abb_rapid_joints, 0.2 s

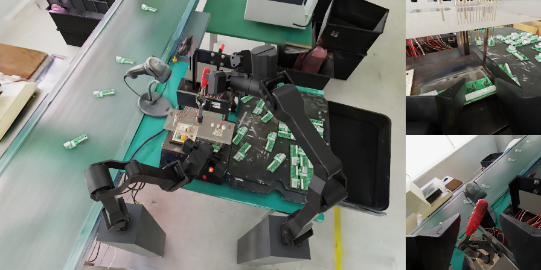R joints 33 97 109 -35 -19 19, 381 7 393, 54 75 -38, 62 -66 -42, 50. L joints -58 98 34 41 -24 -8, 284 -16 95, 79 -50 -36, -55 -84 -2, 34. Camera -142 12 942, 50 2 -87, 8 -100 2
T_ROB_R: MoveAbsJ [33.2,97.3,109.1,-35.3,-19.3,19.0], vmax, fine, tool0;
T_ROB_R: g_MoveTo 50.4;
T_ROB_L: MoveAbsJ [-58.2,98.0,34.4,40.6,-23.8,-8.2], vmax, fine, tool0;
T_ROB_L: g_MoveTo 34.4;

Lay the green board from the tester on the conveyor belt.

T_ROB_R: g_MoveTo 50.0;
T_ROB_L: MoveAbsJ [-59.6,95.0,32.3,39.9,-23.9,-9.0], vmax, fine, tool0;
T_ROB_L: g_MoveTo 27.5;
